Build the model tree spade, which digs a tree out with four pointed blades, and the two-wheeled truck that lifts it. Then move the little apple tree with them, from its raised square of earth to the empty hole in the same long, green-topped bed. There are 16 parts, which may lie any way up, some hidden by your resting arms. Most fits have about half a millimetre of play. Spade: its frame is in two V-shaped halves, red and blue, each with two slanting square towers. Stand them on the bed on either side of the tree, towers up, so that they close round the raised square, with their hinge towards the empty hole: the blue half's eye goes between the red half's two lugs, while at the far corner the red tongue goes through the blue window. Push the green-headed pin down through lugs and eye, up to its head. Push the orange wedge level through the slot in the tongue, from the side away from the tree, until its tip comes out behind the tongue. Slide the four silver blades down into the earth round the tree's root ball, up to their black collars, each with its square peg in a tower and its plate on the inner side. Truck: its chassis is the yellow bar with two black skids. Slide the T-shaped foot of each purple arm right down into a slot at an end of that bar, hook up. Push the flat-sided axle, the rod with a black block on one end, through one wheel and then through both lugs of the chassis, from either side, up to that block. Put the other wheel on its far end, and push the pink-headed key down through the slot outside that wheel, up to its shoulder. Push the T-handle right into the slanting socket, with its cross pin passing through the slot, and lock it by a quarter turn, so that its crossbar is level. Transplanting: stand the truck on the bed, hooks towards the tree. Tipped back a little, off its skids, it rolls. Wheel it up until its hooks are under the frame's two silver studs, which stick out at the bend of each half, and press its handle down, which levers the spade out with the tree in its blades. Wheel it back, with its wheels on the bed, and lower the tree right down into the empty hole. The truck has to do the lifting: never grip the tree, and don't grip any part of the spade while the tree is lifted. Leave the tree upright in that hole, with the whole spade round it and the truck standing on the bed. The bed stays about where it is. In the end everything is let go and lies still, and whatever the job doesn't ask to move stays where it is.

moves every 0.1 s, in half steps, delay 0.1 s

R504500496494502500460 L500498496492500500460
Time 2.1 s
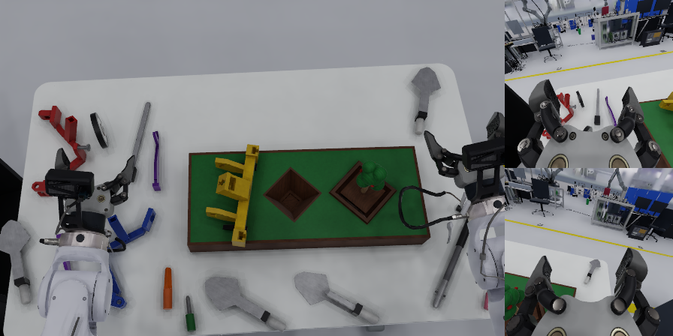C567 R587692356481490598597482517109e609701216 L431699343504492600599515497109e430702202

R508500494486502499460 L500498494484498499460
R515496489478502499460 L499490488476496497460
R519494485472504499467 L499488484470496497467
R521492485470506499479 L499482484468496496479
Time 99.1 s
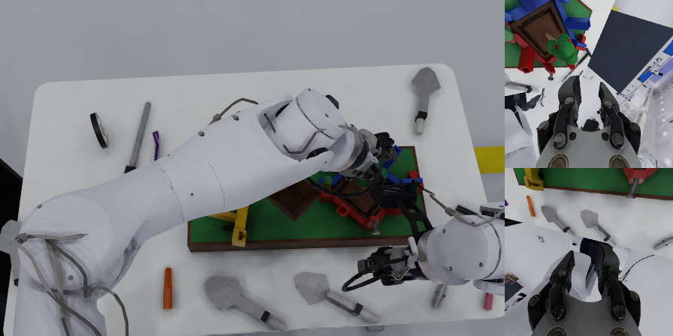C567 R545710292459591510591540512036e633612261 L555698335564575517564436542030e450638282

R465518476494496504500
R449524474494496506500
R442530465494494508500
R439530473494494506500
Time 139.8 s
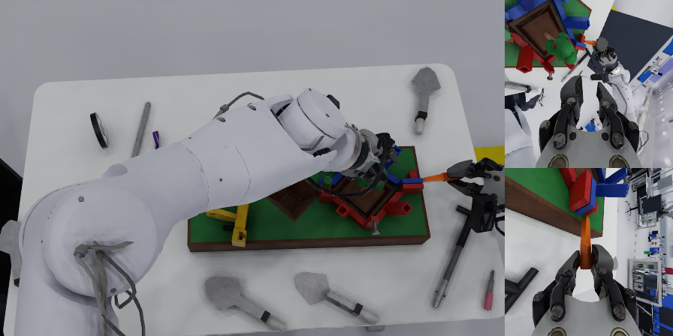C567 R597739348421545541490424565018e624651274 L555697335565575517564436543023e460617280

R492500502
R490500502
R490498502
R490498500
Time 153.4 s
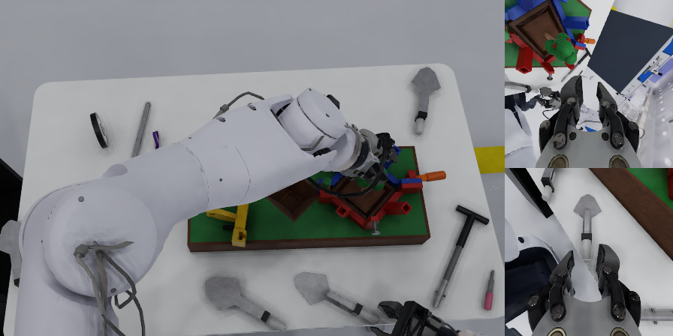C567 R556749278424550541548500588037e638645260 L555697335565575517564436543023e460617280

R490506506
R492506506
R492508506
R492508504
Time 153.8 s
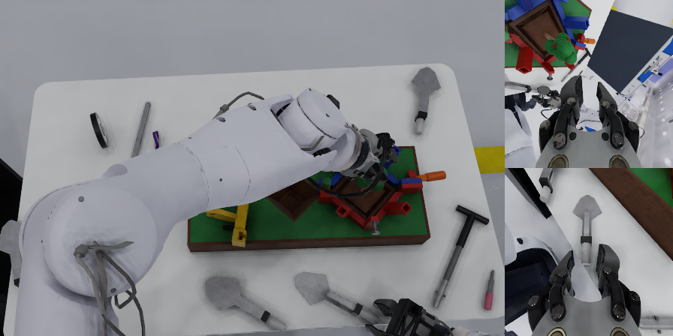C567 R554750280424550541548500588037e636647261 L555697335565575517564436543023e460617280

R490508504
R490508506
R492506506
R496504502
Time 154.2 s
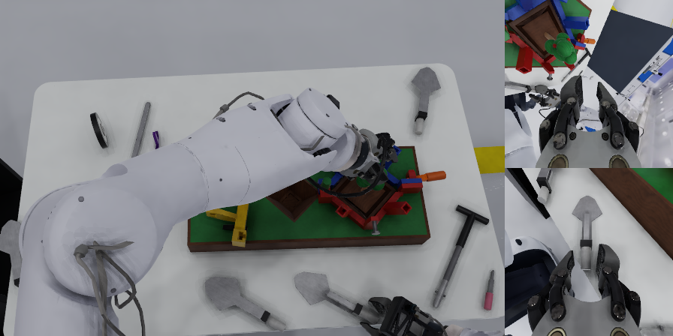C567 R552751281424550541548500588037e635649263 L555697335565575517564436543023e460617280

hold
hold
hold
R502502500500500500462
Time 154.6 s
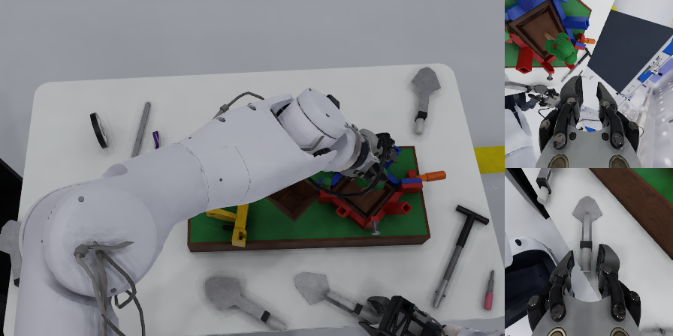C567 R551751281424550541548500588037e634649263 L555697335565575517564436543023e460617280

R502502500500500500462
R500500498500500500476
R500500498500500500483
R500500498500500500483
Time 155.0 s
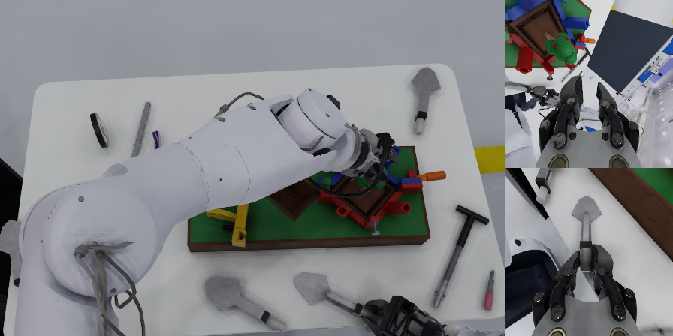C567 R552751281424550542548500588017e635648263 L555697335565575517564436543023e460617280

R500500498500500500483
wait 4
R500486500
R500474500
R505448514
R511430523
R522412543
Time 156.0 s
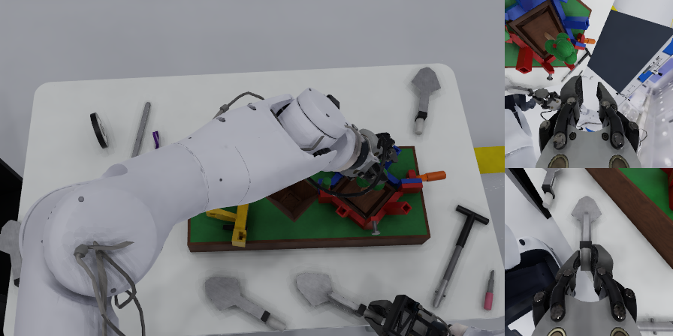C567 R553745281424551540548501588017e638643260 L555697335565575517564436543023e460617280

R529404555
R531410560510498496490
R527418555514496495490
R518438543522490491490
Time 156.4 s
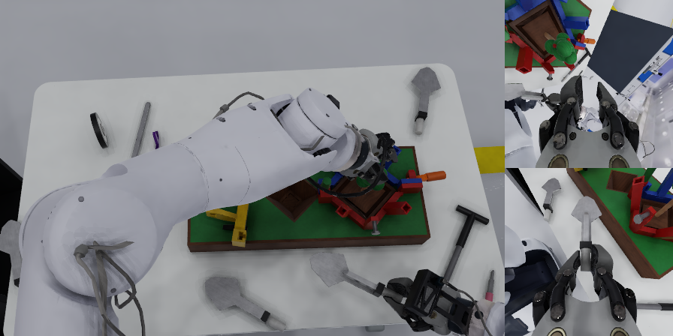C567 R559729288424552540546499589017e645630248 L555697335565575517564436543023e460617280

R512454533529484485490
R509468520527480483490
R507472518529480481490
R507474516529480481490
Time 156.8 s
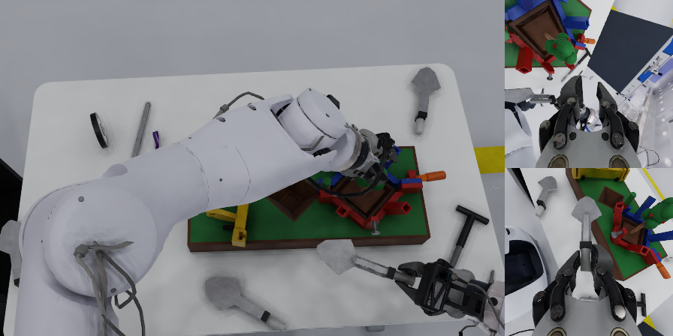C567 R561721293425553540533478592017e645622244 L555697335565575517564436543023e460617280

R505476514527478481490
R507474516527478481490
R507474514527480483490
R507476514527480483490
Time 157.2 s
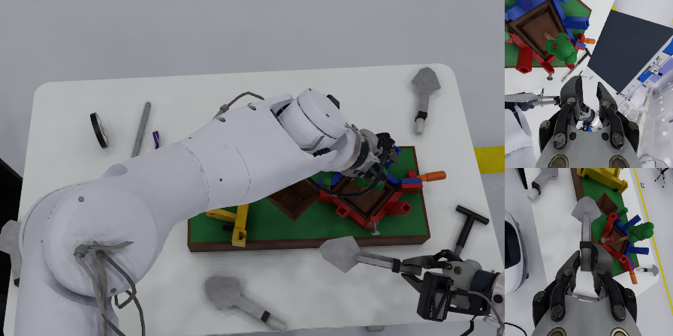C567 R563717296427555540515456589017e642614247 L555697335565575517564436543023e460617280

R507476514527478481490
R507476514527478481490
R507476514527480481490
R507476514527480481490
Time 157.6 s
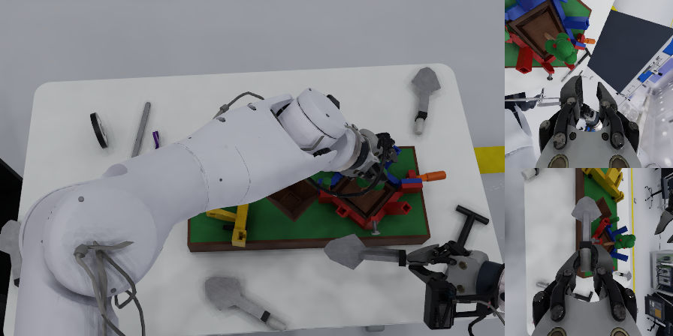C567 R565713298428558539495439579017e639607248 L555697335565575517564436543023e460617280

R505474514527480481490
R507476514527480481490
R507476512527478481490
R507476514527478481490
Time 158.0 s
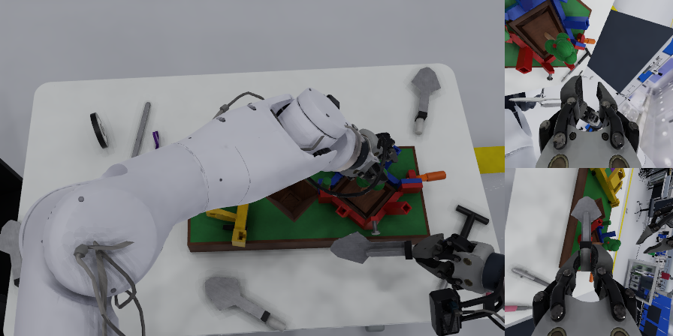C567 R567709301431560540475428564017e634600249 L555697335565575517564436543023e460617280

R505476514527480481490
R507476514527480481490
R507476512527478481490
R507476514527480481490
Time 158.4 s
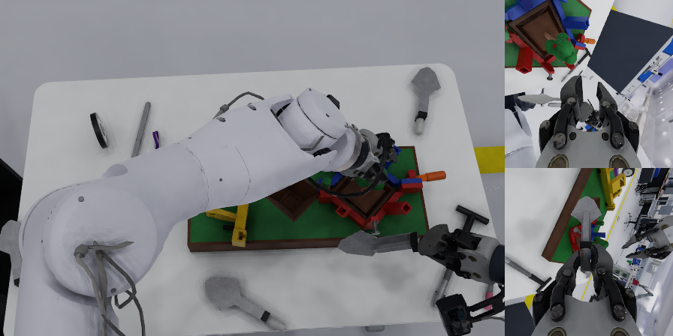C567 R568705303433561542456422544017e629594250 L555697335565575517564436543023e460617280

R505476512527480483490
R505476512527478483490
R507476514525480481490e470472501
R509476514527480481490e470472501
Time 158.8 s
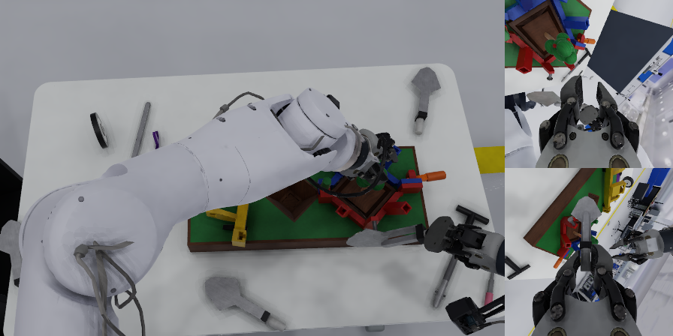C567 R570700305435562544440422521017e625589250 L555697335565575517564436543023e460617280

R507476512527478481490
R507478512525480481490
R507476514527480481490
R507476512527480481490
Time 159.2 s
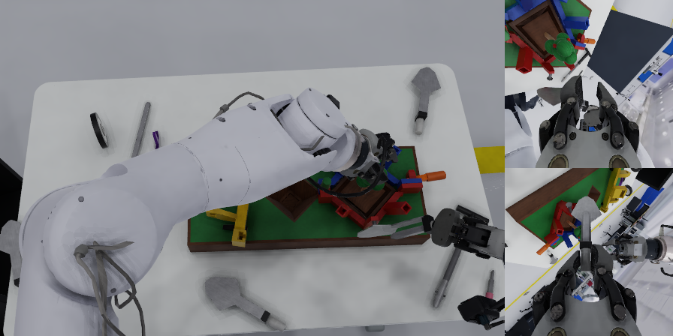C567 R572696308437562546429430496017e620584249 L555697335565575517564436543023e460617280

R507476512527480481490
R507476514527480481490
R507476514527480481490
R507474514527480481490
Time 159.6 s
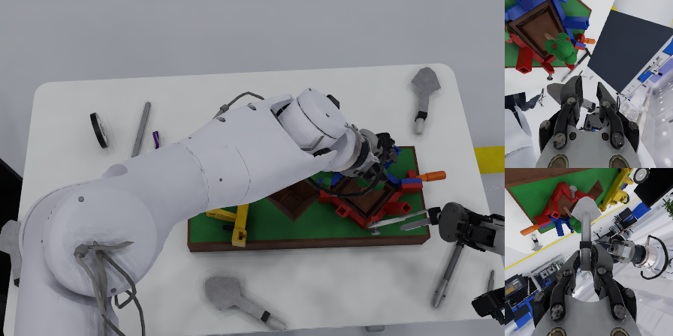C567 R574692310438562548422444472017e619582247 L555697335565575517564436543023e460617280

R507474514527480483490
R509476516527480483490
R509476516527480481490
R509474516527480481490
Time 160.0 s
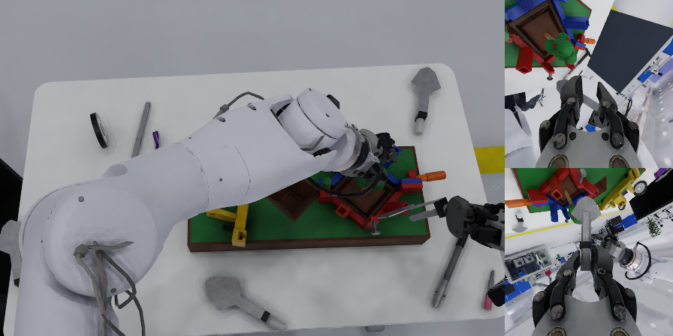C567 R575688312439561551422462451017e619580244 L555697335565575517564436543023e460617280

R509474516527480481490
R511474517527480481490
R509474516527480481490
R509484516527482483490
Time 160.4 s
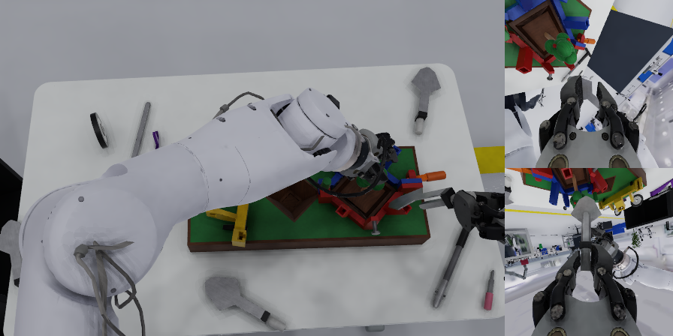C567 R577684315439560553427483434017e619579241 L555697335565575517564436543023e460617280

R507494514525484485490
R506528508514490491490e492512542
R502558506506496496490e491526568
R500560498
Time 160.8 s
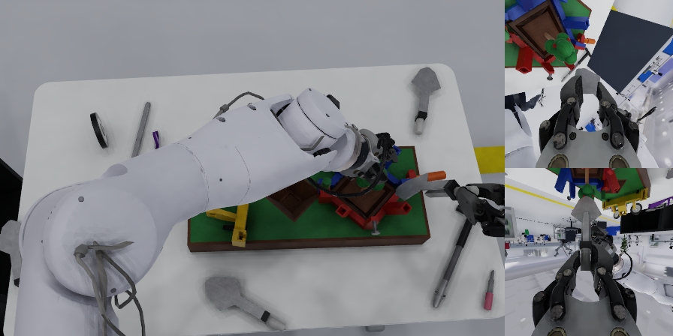C567 R579686317439557556432500426017e619581245 L555697335565575517564436543023e460617280

R498554500
R496550506e483528561
R496546504e467524566
R498540500
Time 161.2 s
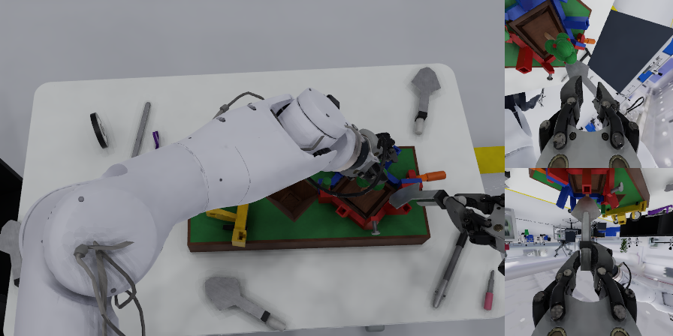C567 R578697318439557556432500426017e618587256 L555697335565575517564436543023e460617280

R498532500
R498514504e466508536
R496510504e452504542
R498516504
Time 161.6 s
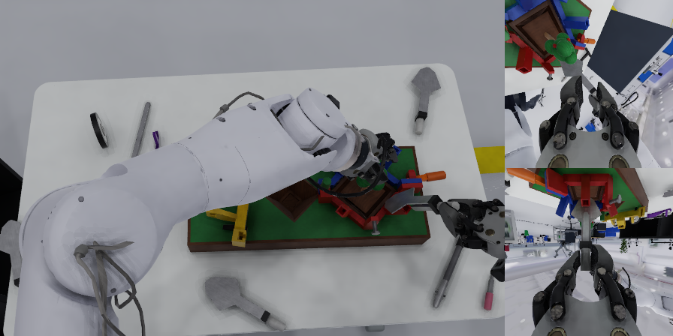C567 R578702318439557555433500426017e614591264 L555697335565575517564436543023e460617280

R498518504
R496512508e467512530
R494512508e456512536
R496516502
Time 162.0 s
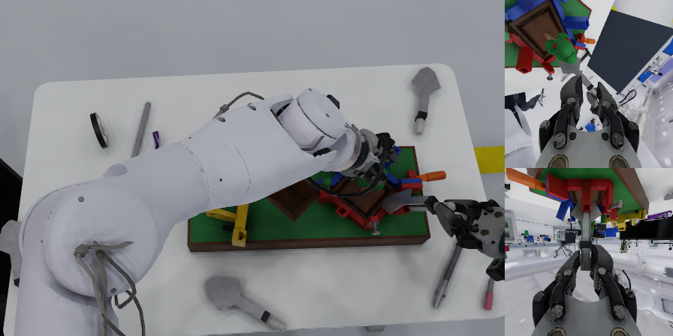C567 R577705318439557556432500426017e608593270 L555697335565575517564436543023e460617280

R498510502
R498502506e477506515
R498498506e477502513
hold
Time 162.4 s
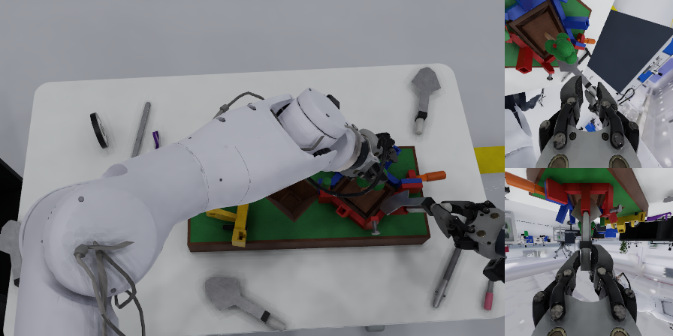C567 R577707318439557555433500426017e604594273 L555697335565575517564436543023e460617280

hold
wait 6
R496504504
R494508506500498500490
R496510504e473512521
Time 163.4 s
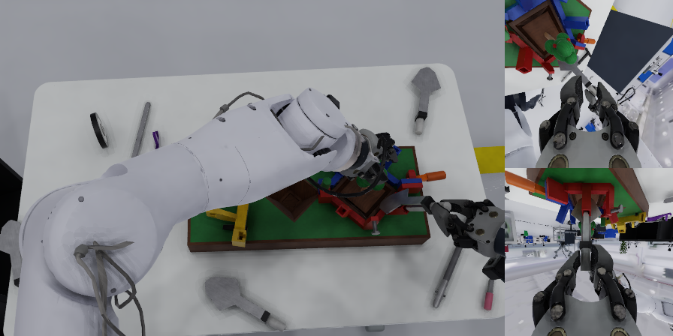C567 R577707319439557555433500426017e602595274 L555697335565575517564436543023e460617280

R498510500e465514522
R500514498
R500512500
R500510500
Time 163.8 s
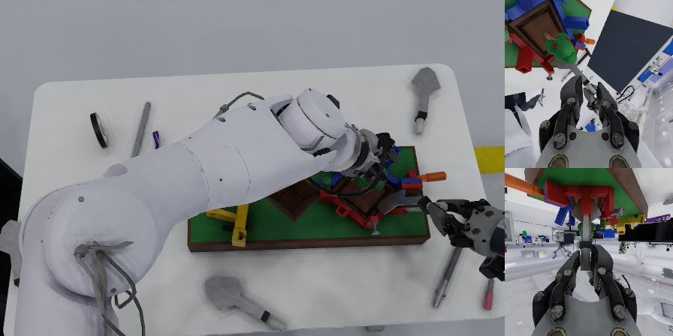C567 R576709320439557555434500425017e598597277 L555697335565575517564436543023e460617280

R500510500e473514517
R498512502e469516519
R498518500
R498514502
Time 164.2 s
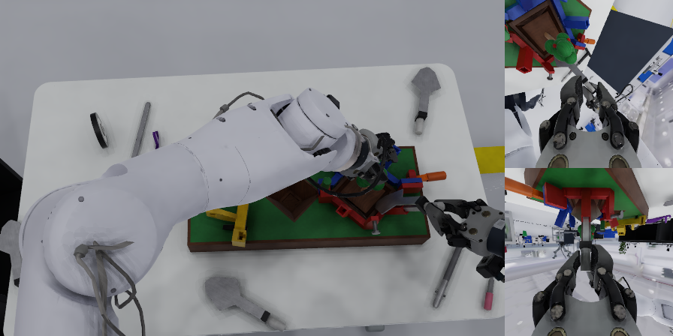C567 R575711320439557555433500425017e595599280 L555697335565575517564436543023e460617280

R496514502
R496516502
R498514502e487516511
R498514502e487516511
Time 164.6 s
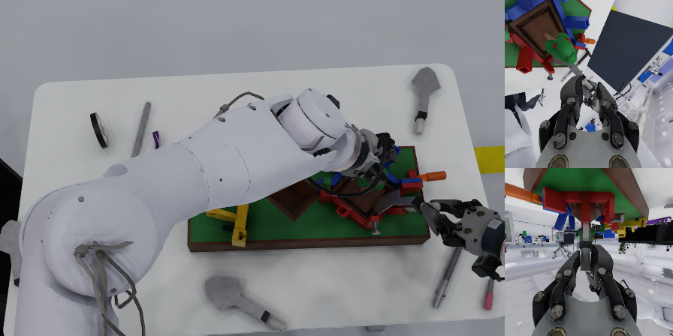C567 R575713321439557555433500425017e595602281 L555697335565575517564436543023e460617280

R496516502
R496514502
R498514502
R498516502
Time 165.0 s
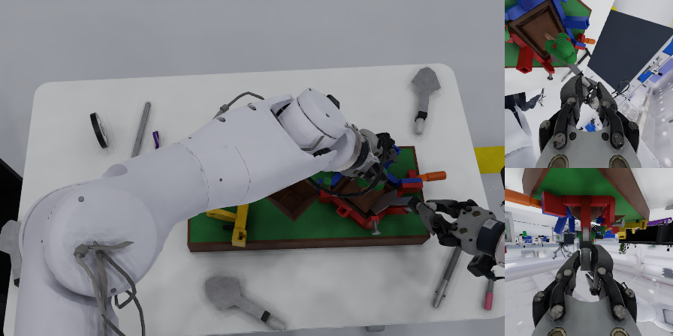C567 R574715322439557555433500425017e593604283 L555697335565575517564436543023e460617280

R496514500
R496514502
R498516502
R498514502
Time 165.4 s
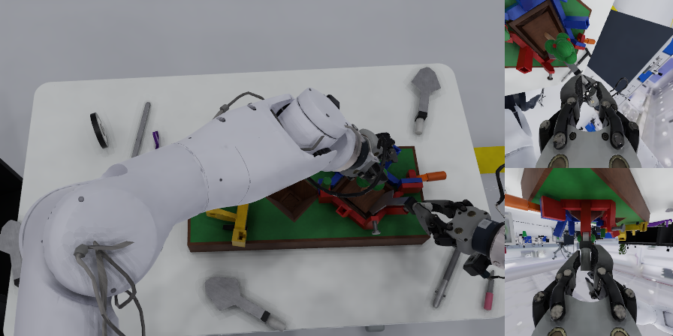C567 R573718323439557555434500425017e593606284 L555697335565575517564436543023e460617280

R498514502
R498514502
R498514500
R498512500
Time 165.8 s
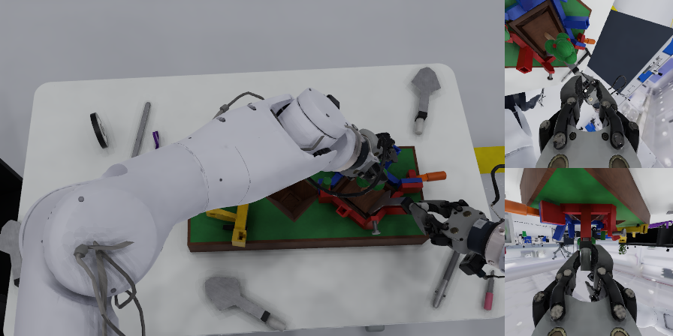C567 R572720323439557555434500425017e593608285 L555697335565575517564436543023e460617280

R498510500
R500508500
R500508500
R500510500
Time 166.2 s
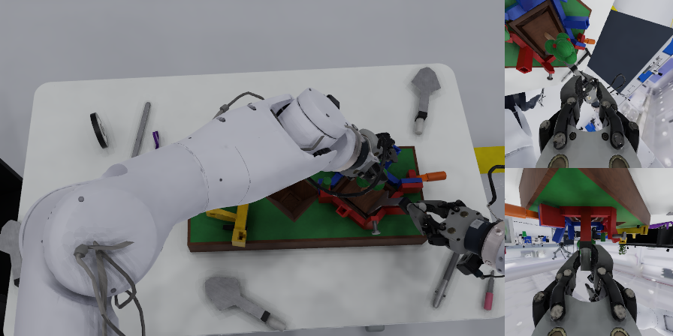C567 R572721324439557555434500425017e593610285 L555697335565575517564436543023e460617280

R500500500
R500500500500500500490
hold
hold
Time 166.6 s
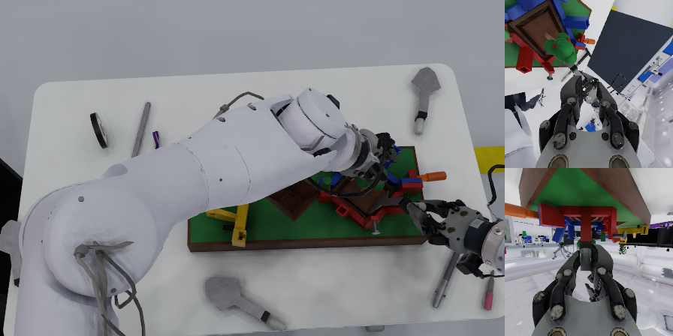C567 R572721324439557555433500425017e593610285 L555697335565575517564436543023e460617280

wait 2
R500502500500500500514
R500502500500500500514
R500500498500500500512
hold
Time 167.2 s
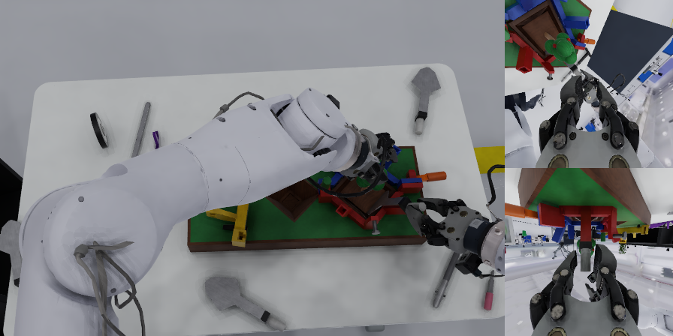C567 R571721324438556555434500425029e593610285 L555697335565575517564436543023e460617280

hold
hold
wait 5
L476506495500500502518
L452512492500502506519
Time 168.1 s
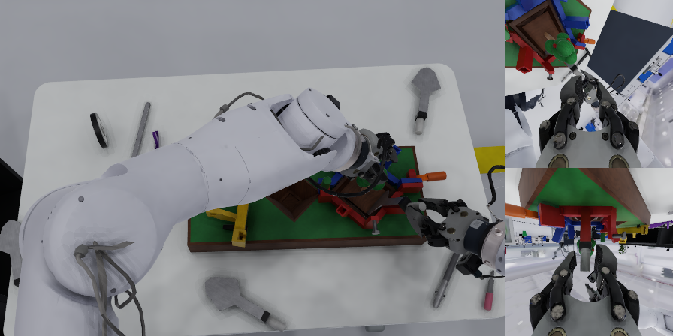C567 R571721324439557555433500425030e593610285 L555698334564575516564436542026e459616280

L432516493498502508511
L430516489498502508500
L429516487498500508500e444498493
L458510490e462504496
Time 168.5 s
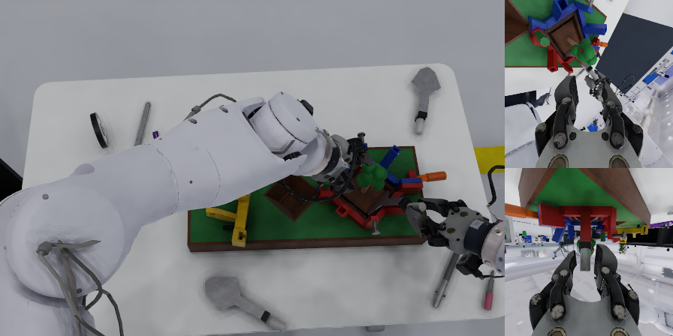C567 R571721324439557555433500425030e593610285 L541701332560578515568440542041e452614279

L460510490498502504500
L445514485498504506500
L426516490498500508500
L452510492
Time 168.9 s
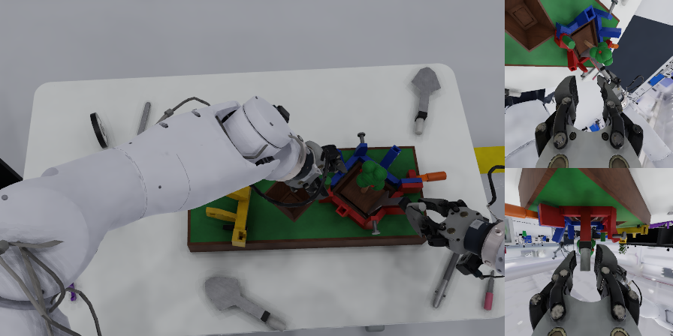C567 R571721324439557555433500425030e593610285 L531703330557581513570443542041e444614278

L454510490498502506500e464506492
L441512487498502506500e454508490
L431516487498500506500
L457512488
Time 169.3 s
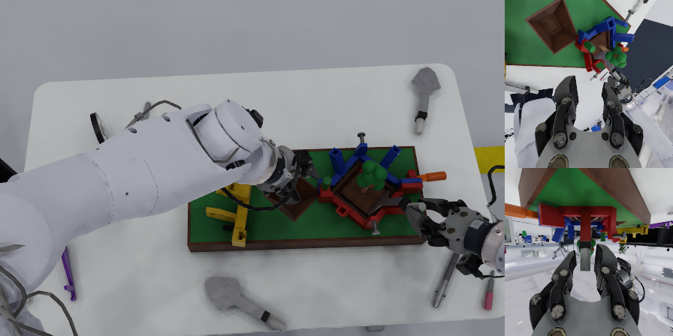C567 R571721324439557555433500425030e593610285 L519706329554583512573447542041e436613276

L456510490498502506500
L441514487498504506500
L426518488498502508500e455506482
L452510492e469508488
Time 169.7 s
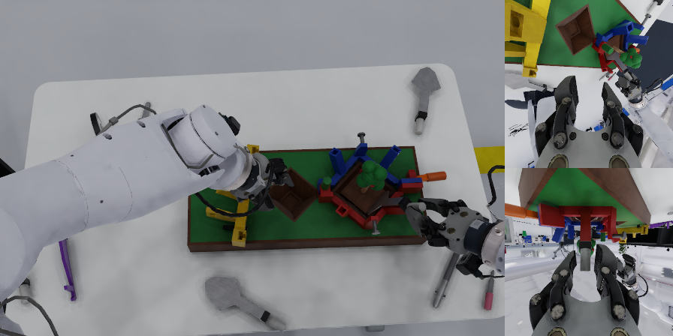C567 R571721324439557555433500425030e593610285 L508708326550586510577451542041e431612273

L458510490498500504500
L443514487498502506500
L426516488498500508500
L454510492
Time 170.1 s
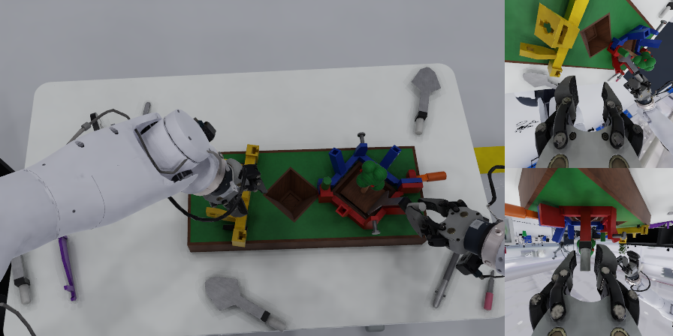C567 R571721324439557555433500425030e593610285 L496711324546588508579455542041e425613270

L456510490498502504500e473508487
L441514487498502506500e465510482
L429518487498500508500
L457512488
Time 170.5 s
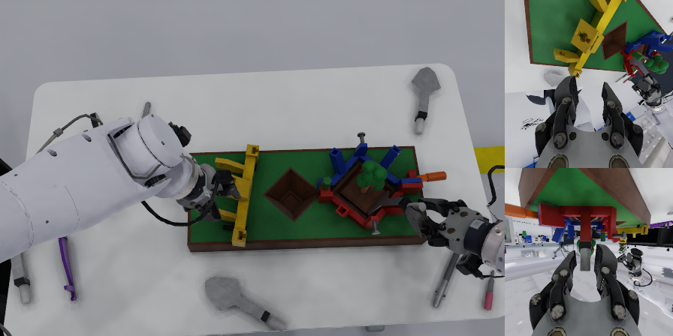C567 R571721324439557555433500425030e593610285 L485714322542590507581459541041e419613267

L456508492498500504500
L440512489498502506500
L426516488498502508500
L454510492e477510485
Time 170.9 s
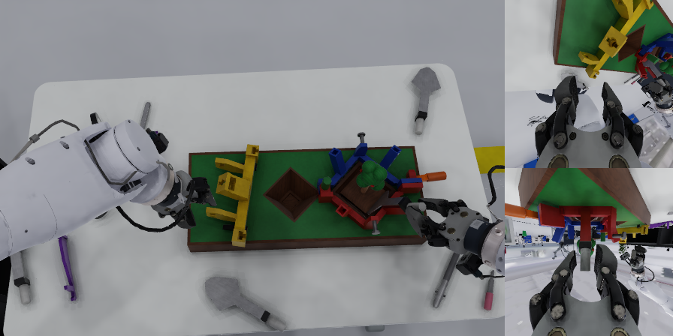C567 R571721324439557555433500425030e593610285 L474716320538592505584463541041e415613264

L454510494500500506500e475512483
L442514489498500506500
L431518487498500508500
L452510494
